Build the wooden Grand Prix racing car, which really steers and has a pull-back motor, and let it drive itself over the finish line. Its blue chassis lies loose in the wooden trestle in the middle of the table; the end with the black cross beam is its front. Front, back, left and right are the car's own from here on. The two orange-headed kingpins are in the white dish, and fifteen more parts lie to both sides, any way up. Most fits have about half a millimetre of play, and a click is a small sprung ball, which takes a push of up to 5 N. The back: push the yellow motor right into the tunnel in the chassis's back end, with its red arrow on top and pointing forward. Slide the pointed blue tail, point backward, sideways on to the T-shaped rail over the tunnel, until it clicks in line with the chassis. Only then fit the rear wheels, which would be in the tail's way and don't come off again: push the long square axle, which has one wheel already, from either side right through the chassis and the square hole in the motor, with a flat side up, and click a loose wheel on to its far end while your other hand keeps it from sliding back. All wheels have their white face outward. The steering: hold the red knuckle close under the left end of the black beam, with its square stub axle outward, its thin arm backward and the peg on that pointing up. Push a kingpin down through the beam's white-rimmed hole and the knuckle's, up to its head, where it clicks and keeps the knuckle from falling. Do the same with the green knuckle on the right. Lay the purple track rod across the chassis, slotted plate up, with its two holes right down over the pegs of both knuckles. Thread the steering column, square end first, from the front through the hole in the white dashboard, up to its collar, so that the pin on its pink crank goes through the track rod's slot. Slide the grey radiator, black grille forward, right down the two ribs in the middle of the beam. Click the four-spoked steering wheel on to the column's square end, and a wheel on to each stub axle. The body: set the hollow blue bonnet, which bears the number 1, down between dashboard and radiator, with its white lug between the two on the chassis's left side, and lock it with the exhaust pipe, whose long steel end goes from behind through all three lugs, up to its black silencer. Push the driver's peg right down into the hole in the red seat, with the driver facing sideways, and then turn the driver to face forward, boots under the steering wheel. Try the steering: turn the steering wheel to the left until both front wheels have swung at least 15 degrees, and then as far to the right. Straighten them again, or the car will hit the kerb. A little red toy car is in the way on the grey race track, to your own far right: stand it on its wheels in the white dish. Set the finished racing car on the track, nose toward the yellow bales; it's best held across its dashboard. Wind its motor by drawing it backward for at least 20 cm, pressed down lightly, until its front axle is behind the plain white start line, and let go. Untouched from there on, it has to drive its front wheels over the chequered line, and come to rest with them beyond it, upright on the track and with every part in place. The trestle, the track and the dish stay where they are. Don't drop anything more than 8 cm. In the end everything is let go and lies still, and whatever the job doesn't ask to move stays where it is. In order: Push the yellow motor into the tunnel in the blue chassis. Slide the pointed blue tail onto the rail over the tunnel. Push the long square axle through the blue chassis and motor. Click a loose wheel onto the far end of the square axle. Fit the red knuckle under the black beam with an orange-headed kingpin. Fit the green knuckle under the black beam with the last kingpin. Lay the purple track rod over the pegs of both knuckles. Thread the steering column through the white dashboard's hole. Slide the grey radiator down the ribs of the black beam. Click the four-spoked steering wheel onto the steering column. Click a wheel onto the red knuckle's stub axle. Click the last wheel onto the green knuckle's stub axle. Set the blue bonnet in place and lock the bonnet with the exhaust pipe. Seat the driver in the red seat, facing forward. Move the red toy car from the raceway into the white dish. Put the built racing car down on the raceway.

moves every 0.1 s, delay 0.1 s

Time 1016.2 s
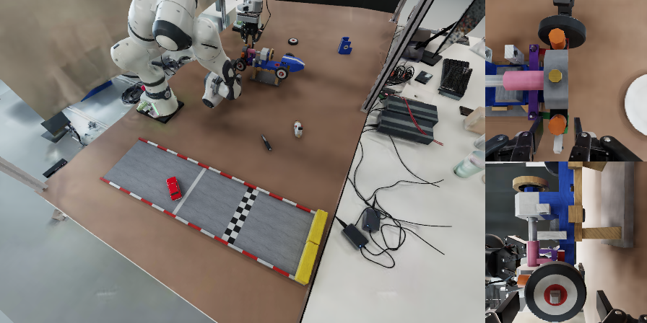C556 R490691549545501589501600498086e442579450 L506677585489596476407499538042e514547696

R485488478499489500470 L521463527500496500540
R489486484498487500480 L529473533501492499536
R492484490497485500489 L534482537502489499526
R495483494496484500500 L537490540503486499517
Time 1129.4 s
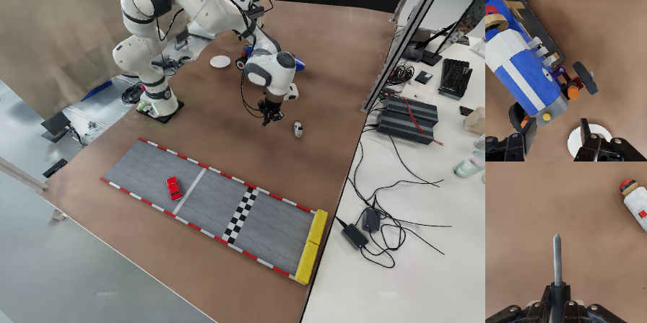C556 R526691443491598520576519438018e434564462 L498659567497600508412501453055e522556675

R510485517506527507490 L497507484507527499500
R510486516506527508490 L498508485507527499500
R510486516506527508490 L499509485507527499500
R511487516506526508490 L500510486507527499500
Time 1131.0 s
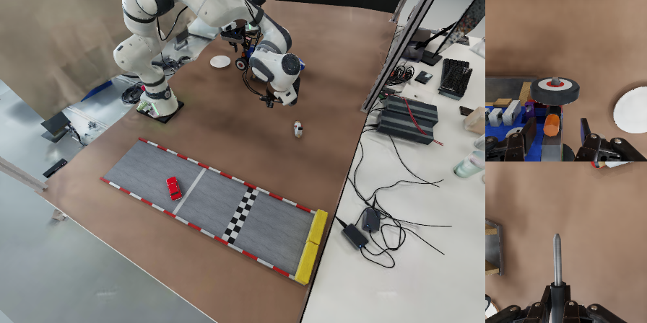C556 R527681468489584552477549416018e435564464 L494676561507597523408497539055e524574655

R512493517507524514490 L508500497501502497500
R512494517507524515490 L508499496500502497500
R512494518508523515490 L508499496500501497500
R511494518508523516490 L506499497
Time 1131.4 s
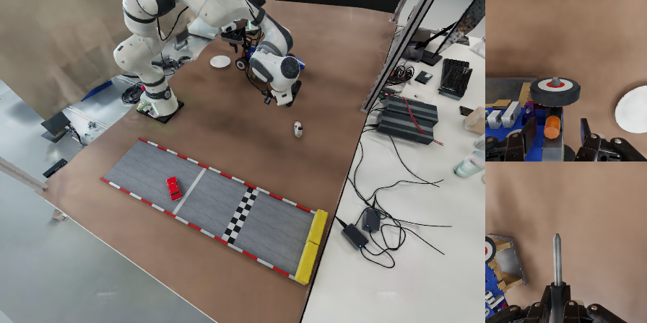C556 R528679474490579560451549428018e436565464 L495676561508597522408499540055e524574655

R511495518508522516490 L504500499
R510495518508522517490 L502500500
R510495519508522517490
R510495519508522517490
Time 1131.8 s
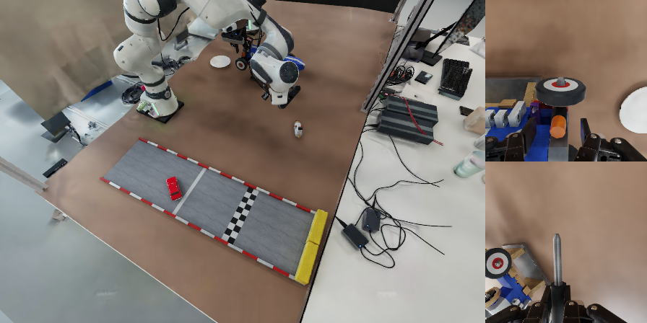C556 R529678480492573568430544444018e437565465 L496676560509597522408500540055e524574654

R509495519508522517490
R507495519508521518490
R506495519508521518490
R506495520509520519490
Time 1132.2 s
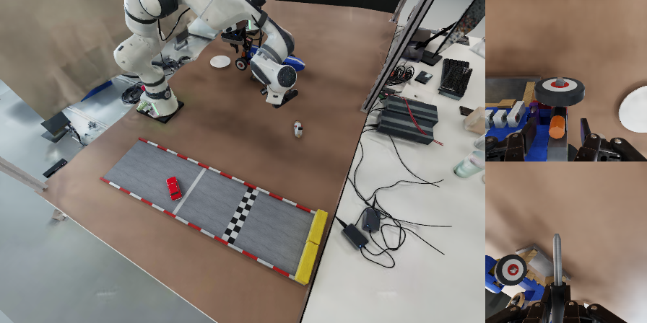C556 R530676487495567574413534463018e437566465 L496676560509597523409499540055e524575654

R506495520509520519490
R506496520509520519490
R507496520509520520490
R506496520509519520490
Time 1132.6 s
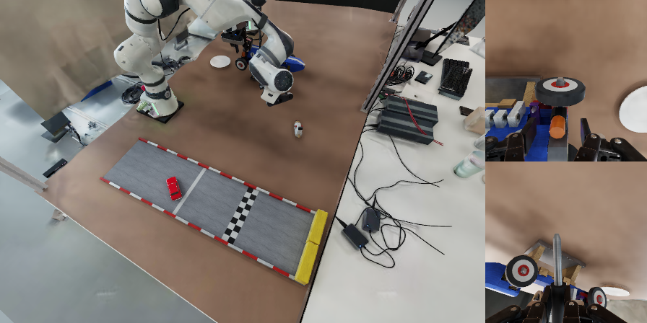C556 R531675493498559580403519483018e438566465 L496676560510597523408500540055e524575654

R506496520510519520490
R506496520510519520490
R507496520511518520490
R507495521511518521490
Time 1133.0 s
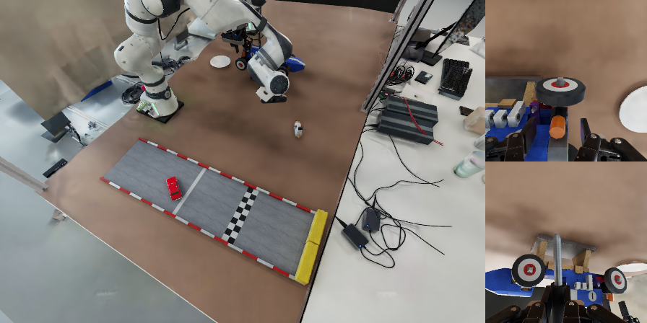C556 R531674500502552585400500502018e438566466 L496676560510597523409500540055e524575654

R507495521511517521490
R507495522511517521490
R507496522511517521490
R507496522512516522490
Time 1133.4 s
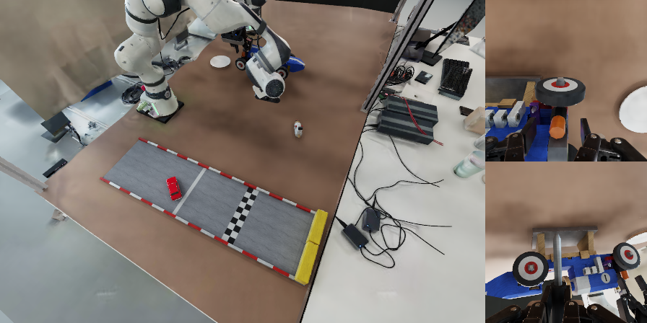C556 R532673506506544590404479517018e438566467 L496676560510597523408500540055e524575654

R508497522512516522490
R508497521512516522490
R508498521512516522490
R509498521513515522490
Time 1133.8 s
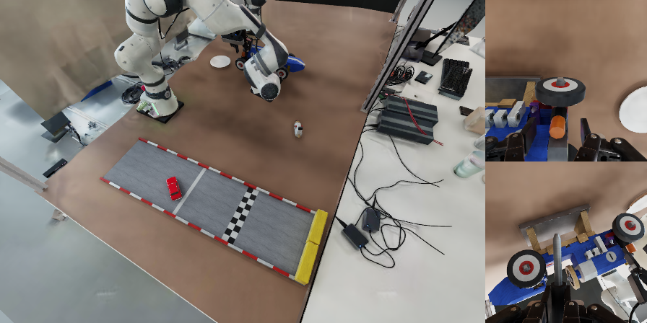C556 R533672513511536593414456527018e439566468 L496676560510597523408500540055e524575654

R509499521513515522490
R509500514509511515490
R508500513508510514490
R509500511508509514490
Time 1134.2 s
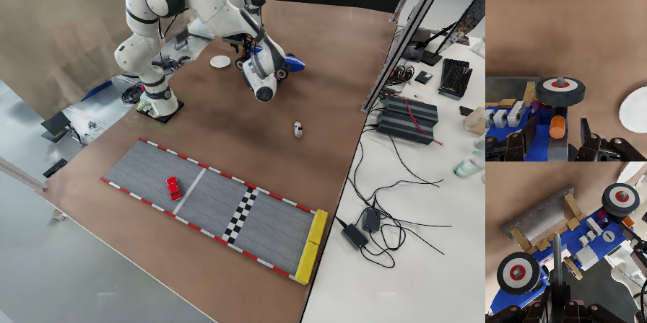C556 R533672519516528595426439530018e439566468 L496676560510597523408500540055e524575654

R510500511508509514490
R509501508506507510490
R509502507505506509490
R509501507505506509490
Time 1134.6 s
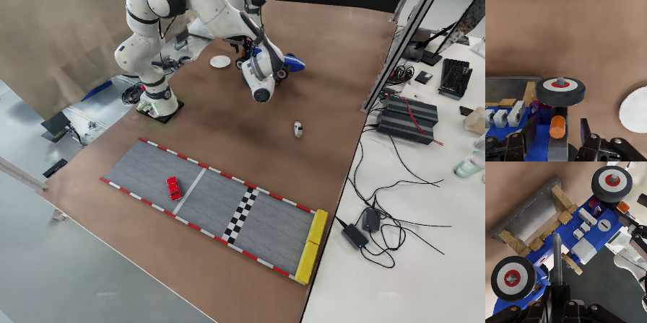C556 R533672522519524595435430530018e440567468 L496676560510597523408500540055e524575654

R509501508506507510490
R509501509506507510490
R509502508505506509490
R508502505503505507490
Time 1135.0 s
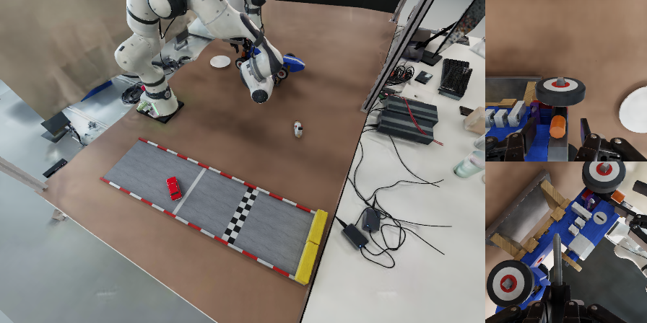C556 R534672525521520596443423529018e440567468 L496676560510597523408500540055e524575654

R509502502502504504490
R509501499501503503490
R509501499500503502490
R508502499
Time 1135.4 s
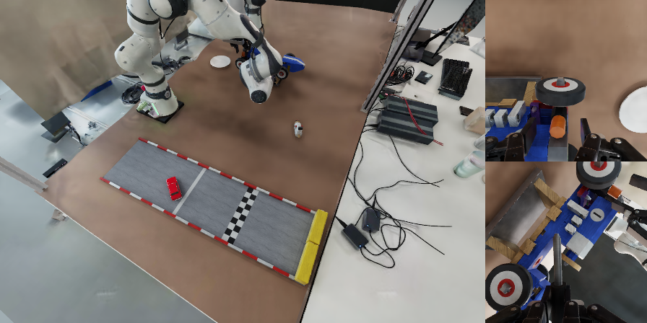C556 R534672526522520596446421529018e441567468 L496676560510597523408500540055e524575654

R508502499
R507502499
R506502499
R505501499
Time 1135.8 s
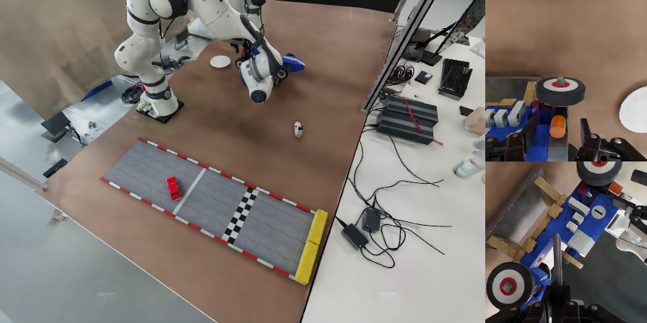C556 R535672525524520595447420530018e441567469 L496676560510597523408500540055e524575654

R504501499
R503500499
R503500499
R502500499
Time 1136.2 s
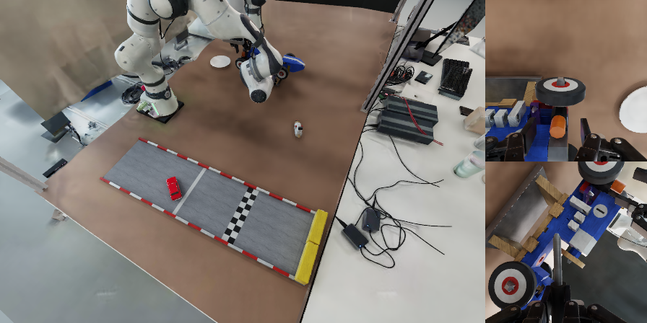C556 R536672525524520595447420530018e441568469 L496676560510597523408500540055e524575654

hold
hold
hold
hold
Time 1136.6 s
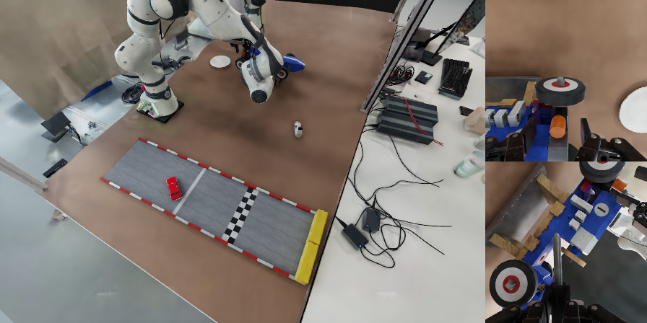C556 R536673525524520595447421530018e441568468 L496676560510597523408500540055e524575654

R500500507505503506490
R501500513509506512490
R502501519513508517490
R500503521514509519490
R499505522515509520490
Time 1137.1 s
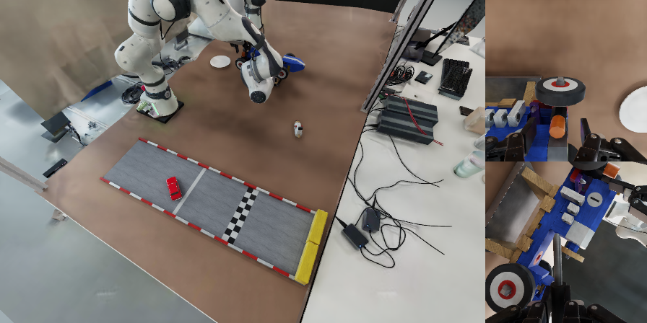C556 R538672530528514595461411525018e443570468 L496676560510597523408500540055e524575654

R498505521515509521490
R499507522515509521490
R499508523516509521490
R500514524514508518490
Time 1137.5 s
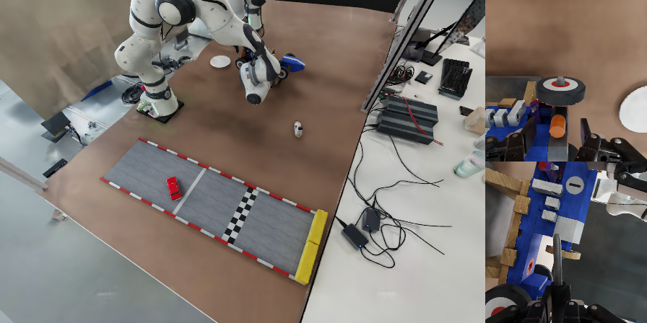C556 R539674536535506594483402512018e446573468 L496676560510597523408500540055e524575654

R500518522512506515490
R500519520509505512490
R500517515507504510490
R502515512504502506490
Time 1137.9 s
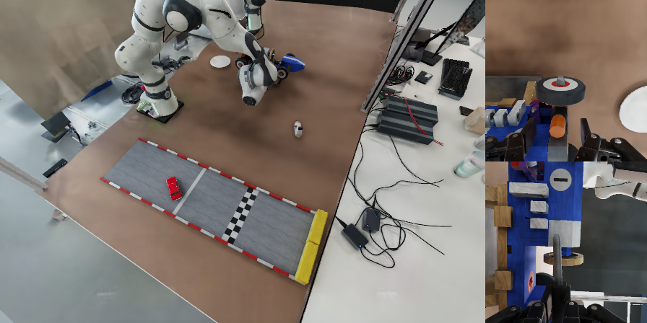C556 R539679543540500592497400501018e449577468 L496676560510597523408500540055e524575654

R503513509501501503490
R504511507
R504510506
R504510507
